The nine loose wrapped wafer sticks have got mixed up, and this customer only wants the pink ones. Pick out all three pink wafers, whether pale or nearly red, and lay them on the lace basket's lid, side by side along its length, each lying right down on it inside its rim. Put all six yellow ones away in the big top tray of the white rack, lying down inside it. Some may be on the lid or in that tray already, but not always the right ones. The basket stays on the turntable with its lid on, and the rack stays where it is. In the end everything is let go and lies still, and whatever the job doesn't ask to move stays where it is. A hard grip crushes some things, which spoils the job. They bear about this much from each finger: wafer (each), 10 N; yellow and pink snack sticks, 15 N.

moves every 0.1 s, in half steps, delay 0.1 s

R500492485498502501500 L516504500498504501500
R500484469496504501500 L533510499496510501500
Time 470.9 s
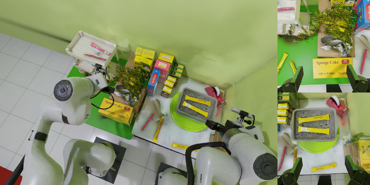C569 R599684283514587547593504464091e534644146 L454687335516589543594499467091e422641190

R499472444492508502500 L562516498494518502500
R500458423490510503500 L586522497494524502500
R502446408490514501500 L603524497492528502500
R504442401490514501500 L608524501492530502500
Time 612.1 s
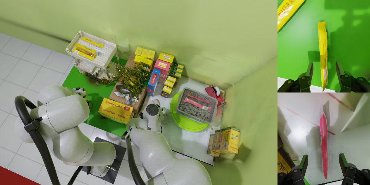C569 R516776299496600498580502440071e526624225 L394781327502600499600498506053e430622278

R511526516506500492500 L483532507502504506500
R511520518506500492500 L484532509
R509516518506500492500 L484534509
R509512518506500492500 L484530509
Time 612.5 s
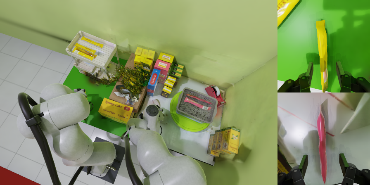C569 R517779298497600498580501440071e523625227 L394783327502600500600498505053e430623281

R509510516507500494500 L483528507
R509510516507500494500 L483524507
R509508516507500494500 L484520509
R508508512505500495500 L484518509
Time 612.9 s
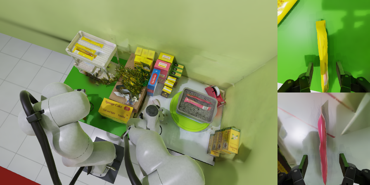C569 R517779299497600499580502440071e522626227 L394785327502600499600498504053e429624283

R507506509 L484516509
R504504505 L486516508
L487516506
L491512505
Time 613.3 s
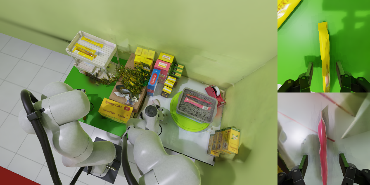C569 R518780300500600501580501440071e520627227 L392786328501600500600499504053e429625285

L495508504
hold
hold
L502496499
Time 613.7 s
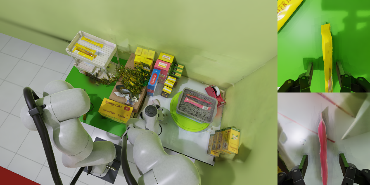C569 R518780301500600501580500440071e520627227 L391788328500600500600500504053e428626287

R498498499 L501494498
R498498499 L501496498
R498498499 L501496498
R498498499 L503496497
R498498499 L504496499
R498498499 L504496499
R498498499 L504496499
R498498499 L504496499
L504496499
L504496499
L503496497
L503498497
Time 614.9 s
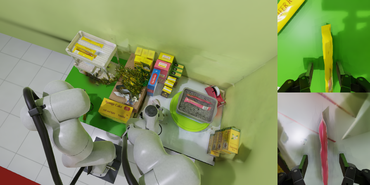C569 R518780301499600501580501440071e520627227 L391787328500600500600500504053e428626287

L503498497
hold
hold
hold
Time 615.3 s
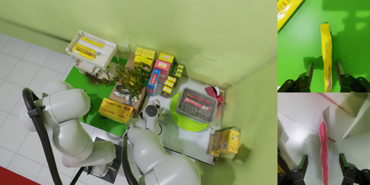C569 R518780301499600501580501440071e520627227 L392787328500600500600500504053e428626286

hold
R501500498499500498475 L500502500498500501474
R501500498499500498475 L500502500498500501474
R501500498499500498479 L500502500498500501476
R501500498499500498489 L498502501498500501486
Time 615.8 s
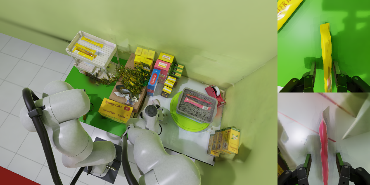C569 R518780301499600501580501440052e520627227 L392787328500600500600500504035e428626286

hold
hold
L500492500
L500482500
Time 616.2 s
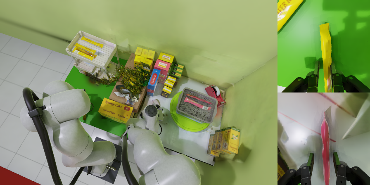C569 R518780301499600501580501440046e520627227 L392787328499600500600501503026e429625286

L502466499
L504456499
L508452500
L510456497
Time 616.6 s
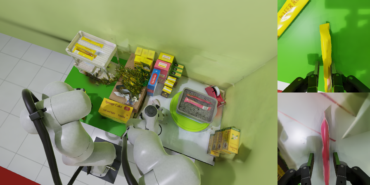C569 R517780300500600501580501440046e520627227 L390784328498600499600502503026e430624284

L512462497
L510468497
L510470497
L508472498
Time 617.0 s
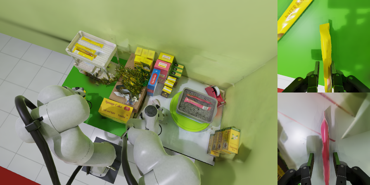C569 R518780300500600501580500440046e520627227 L391779328498600499600502503026e430621278

L508476500
L506478500
L506478500
L504482501
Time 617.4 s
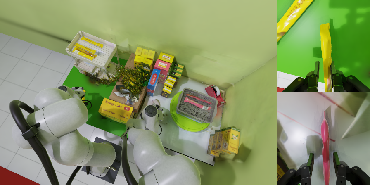C569 R518780300500600501580500440046e520627227 L391777328499600499600501503026e430620274

L504486501
L504490501
L504492501
L504494501
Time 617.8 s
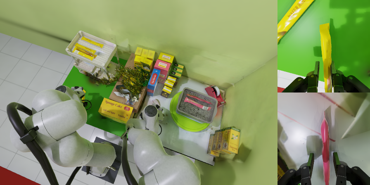C569 R518780300500600501580500440046e520627227 L391775328499600499600501503026e430619272

L502494501
L502496499
L500496500
hold
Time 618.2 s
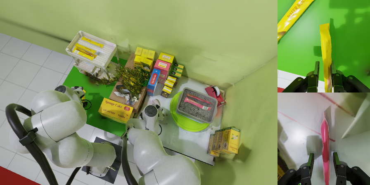C569 R518780300500600501580500440046e520627227 L392775328500600500600500504026e429619271

hold
hold
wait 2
R497502503 L501484510500508500500
R491502507 L502466522500518500500
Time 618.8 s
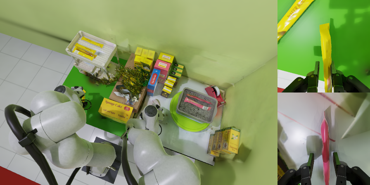C569 R518780300500600501580500440046e520627227 L392774328500600500600500503026e429619270

R488502508 L505442540500528500500
R486502510 L507422554501536498500
R485502512 L505426555501532498500
R489502511501500502481 L505422557502536499500
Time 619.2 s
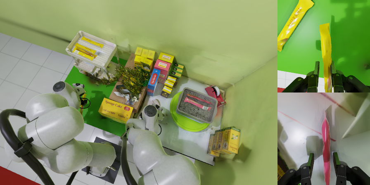C569 R517780300500600501580500440046e520627227 L393768332500600499600500490026e429617264

R490504509501500502481 L505422555502540499500
R489504507501500502485 L505432548500538500500
R489504507 L507426554500540500500
R491504507 L507424556500542500500
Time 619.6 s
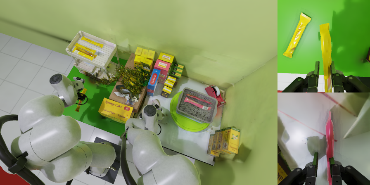C569 R517780301500600501580500441027e519627227 L393757339500600500597500474026e428616257

R493504506 L508432554500540500500
R495504505 L509428556500542500500
R499502504 L510424558500544500500
L508432554498540501500
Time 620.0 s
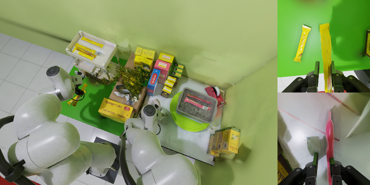C569 R516780301500600501580501440027e519628227 L394747345500600500590500457026e428616253

R502492501 L508428558499542502500
R502484499 L508426560499544502500
R502480499 L509434556499540502500
R502458499 L511424561498544501500
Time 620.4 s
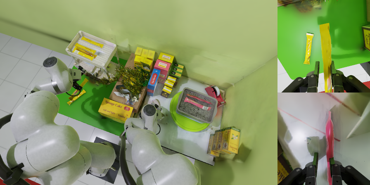C569 R516780302500600501580501440027e519628227 L395736352500600500581500441026e428616251

R501438498 L513416569498550501500
R496430495 L514412575498552501500
R490430486 L518414580500552500500
R489450476496502507500 L518440566499540498500
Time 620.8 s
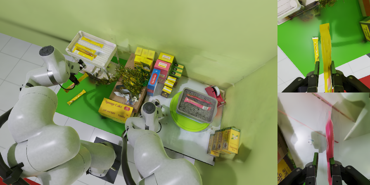C569 R517774305502600502581499441027e521626224 L395724359499600500566501425026e428616252

R492468469496502507500 L520452571498538499500
R495480468495502505500 L521458577498540499500
R498490469 L523460591498544499500
R496494470 L526460603496546499500
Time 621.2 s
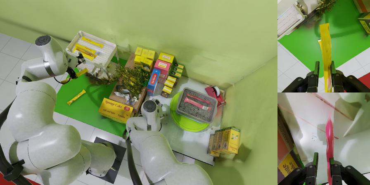C569 R516768305501600502580501441027e527622222 L396714365499600502551502414026e429616254

R496498472 L527468613496548499500
R497498474 L526474619496548499500
R499498473 L528486623496548499500
R499498475 L528494625496548501500
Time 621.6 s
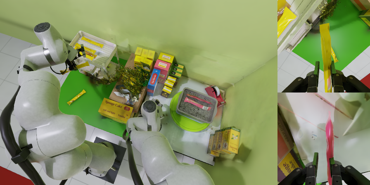C569 R516768305501600502580501440027e528622221 L398706377500600502533502406026e432617263

R498500478 L529504629496548501500
R496500485 L529512629496548501500
R496500493 L530518631496550499500
L527522629496550499500
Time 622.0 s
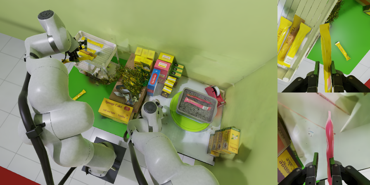C569 R516768302500600500580500440027e531621221 L401703390499600502512502401026e435620275

L525524630496550499500
R502500506 L525526630496550499500
R504500505 L526528632497550497500
R504500505 L528530631497550497500
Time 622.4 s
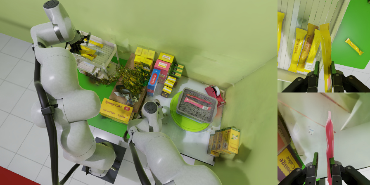C569 R515768301499600500580501440027e532620221 L403702404498600502491501400026e438626289

R504500505 L528532631497550497500
R504500505 L528534631497550497500
R504500505 L529548629496544495500
R504500505 L529562627496538495500
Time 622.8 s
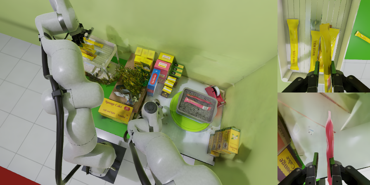C569 R516768301499600500580501440027e532620221 L405701418497600501470500404026e437636301

R503500503 L523562599498528494500
R503502503 L520580580498520494500
L520586559498514494500
L521584546500512492500
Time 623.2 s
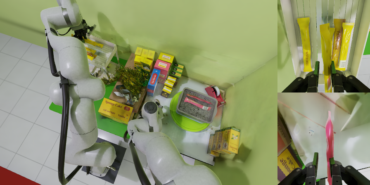C569 R516768302499600500580501440027e532620221 L406706429496600500462499408026e435647312

L522580535500510492500
L521574532502510491500
L519566530504510491500
R496500499 L519564530504510491500
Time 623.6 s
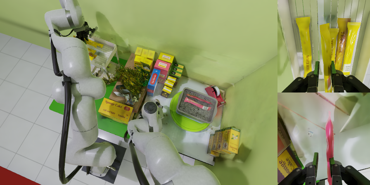C569 R516768302500600501580500440027e531621221 L406711430496600499461497408026e435651315

R496500499 L520564528504510491500
R496500499 L521564525504508491500
R496500499 L521564525504508491500
R496500499 L523566523503508489500
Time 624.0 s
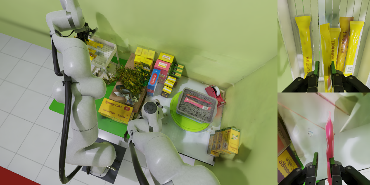C569 R516768302500600501580500440027e531621221 L406714431495600499460497408026e435652315

L523564523503508489500
L522560521504508491500
L520554521504508491500
L522550521504508491500
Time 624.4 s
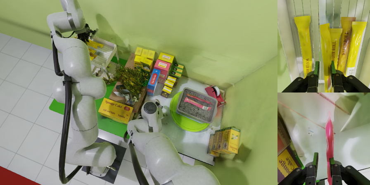C569 R516768302500600501580500441027e531621221 L406716431496600499461497408026e435652315

L522548521504508491500
L522546521504508491500
L522546521504508491500
L519542518502508491500
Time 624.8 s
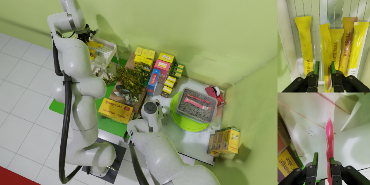C569 R516768302500600501580501440027e531621221 L407717432497600500460498409026e435652316

L509530512500506494500
L504516507
L499500504
L499492504
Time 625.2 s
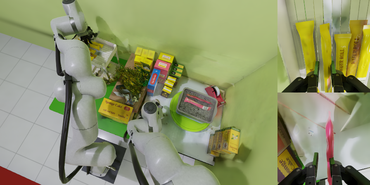C569 R516768302500600501580501440027e531621221 L409723433500600500457500410026e435654317

L501490502
L501492502
L502496499
hold
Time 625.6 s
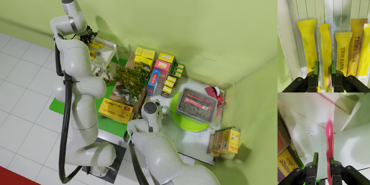C569 R516768302500600501580501440027e531621221 L409722434500600501457501410026e435654317

hold
L499502496
L499502496
L499502496
hold
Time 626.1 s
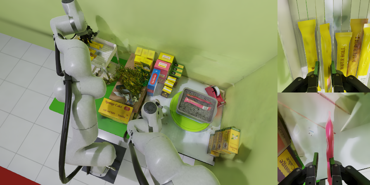C569 R516768302500600501580501440027e531621221 L409722434500600501456501410026e435654317

hold
hold
hold
hold
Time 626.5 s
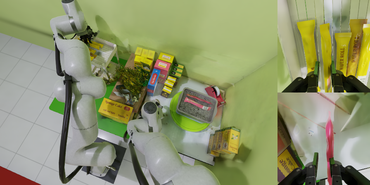C569 R516768302500600501580501440027e531621221 L409722434500600500456500410026e434654317

R513486503500490500500 L500500500501498502509
R526474503500480500500 L500500500501498502509
R543454507500464500500 L499472498501498502507
R553444498497454503500 L499444498
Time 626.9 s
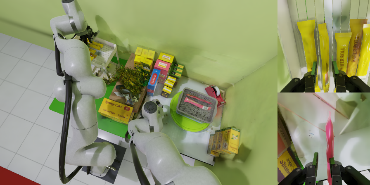C569 R518765304502600503583500444027e532620220 L409722434500600500457500410036e434654317

R558440486493444504500 L494412485
R570438483492436502500e495492429 L484392471
R573430488494434500500 L471412448501492502500
R577424493499436496500 L463436425499484502500
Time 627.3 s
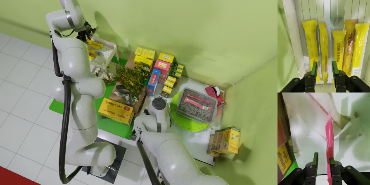C569 R526758305498600501594503465027e538618215 L408712433501600501457501410036e434653316

R573420494501438496500 L460468405498478501513
R571418493501440496500 L460492393496474501513
R571420493499440496500 L463504388498474501511
R571424493499442496500 L468508384500474500500
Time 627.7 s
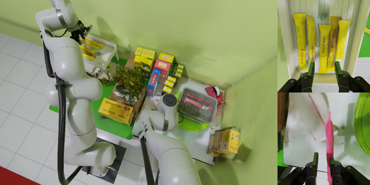C569 R537747307498600501600502495027e535618207 L401705424500600500467500406048e433644309

R575430494498442499500 L472510383501474502500
R579436493498442499500 L474512381502474501500
R583442494495440497500 L474516381502474501500
R587448493495440497500 L474518381502474501500
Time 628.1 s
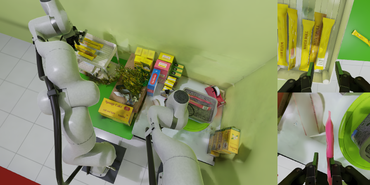C569 R548737309498600502597502523027e535618202 L395706412500600499480499402049e433634299

R588454495495440497500 L474524383502474501500
R590460496495440497500 L475528385504474501500
R592466495495440497500 L478536388504474501500
R593472497495442497500 L478542390504474501500
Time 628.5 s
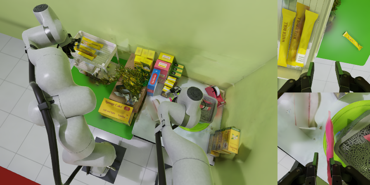C569 R561730310498600503586500550027e537617201 L389708399500600498494498400049e433627289

R595480499493442498500 L480550396504474501500
R598486502494442500500 L483554401504474501500
R601490504492440500500 L485562407504474501500
R603494505492440500500 L486568412504474501500
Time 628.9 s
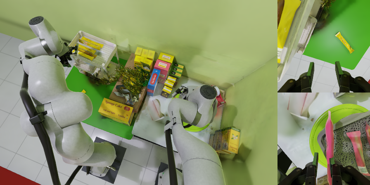C569 R574726311500600503569498573027e540617202 L383715386500600498508498400049e432623281

R603500505492442500500 L488574418504474501500
R602506507492444500500 L487576423505474503500
R586534503492460500500 L489580428505476503500
R569558502492476502500 L490582432505476503500
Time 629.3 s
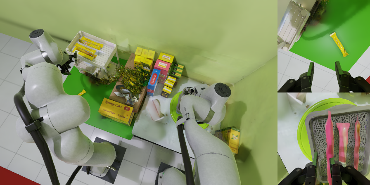C569 R588725313500600503546497589027e546616206 L380725377500600498521498402049e431621278

R544570500492488502500 L491584436506474500500
R527570501494492500500 L491584438506474500500
R517560502496494499500 L493586444506474500500
R514548498 L494588450506472500500
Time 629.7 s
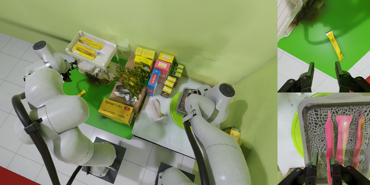C569 R594732313498600501541500591027e552615212 L377737370500600498533498406049e430621277

R511542495 L494592456506472498500
R511540493 L493596458504472499500
R509532489 L491598459504472501500
R509526489 L489600459504472501500
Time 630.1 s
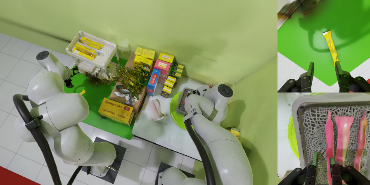C569 R594736314497600501540500592027e555616215 L375749364500600498545498411049e429622280

R509520487 L489598461504470501500
R509518487 L489592461504472501500
R509516487 L494570471504478501500
R509516487 L497560474504482501500
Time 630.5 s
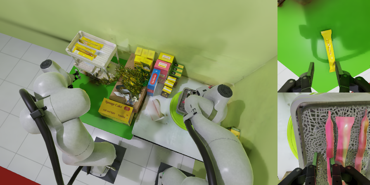C569 R594737314497600501540500592027e555616216 L373763360500600498556498417049e429626286

R508516490 L498550478504484501500
R506510492 L498546478504484501500
R505506496 L498540478505486503500
L499532480505488503500
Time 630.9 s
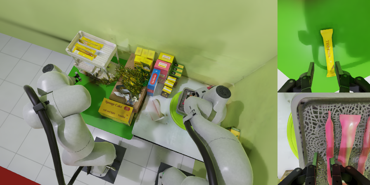C569 R595739313499600500538501592027e556616216 L372770357501600498562498422049e428628291

L501526481505490503500
L502522483504492501500
L502522483504492501500
L501522481504492501500
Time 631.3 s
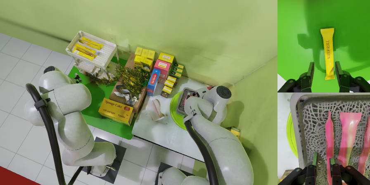C569 R596739313499600500538501592027e556616216 L372774356501600498565498424049e428630293

L501522481505492503500
L502520483505492503500
L502514485505494503500
L503510487
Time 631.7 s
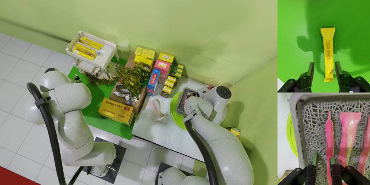C569 R596739313499600500539501592027e556616216 L371776355501600498567498426049e427631294

L503506487
L503502487
L503502487
L503502487
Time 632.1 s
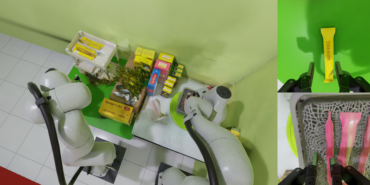C569 R596739313499600500539501592027e556616216 L371777355500600498568499426049e427631295

L505502486
L506498490
L505494495
L506492498
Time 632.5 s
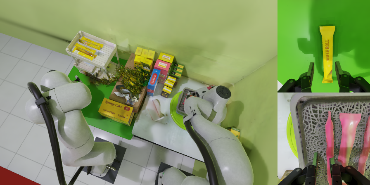C569 R595739313499600500539501592027e556616216 L371778354499600499569500427049e427631294

L504490501
L502492501
L502496499
hold
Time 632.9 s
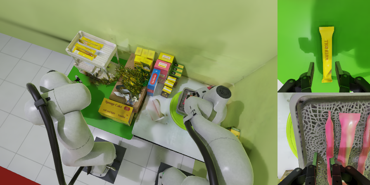C569 R596739313499600500539500592027e556616216 L372777354499600501569501427049e427630293

hold
hold
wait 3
R499500498498500501508 L498514499
R499500498498500501508 L495524495498502499500
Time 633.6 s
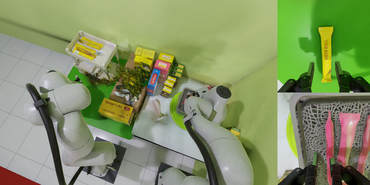C569 R596739313499600500539500592028e556616216 L372777354500600501569501427049e427630293

R499476498500500500506 L494534493
R498452499 L492540494
R498424492 L491540498
R496404485 L490536503
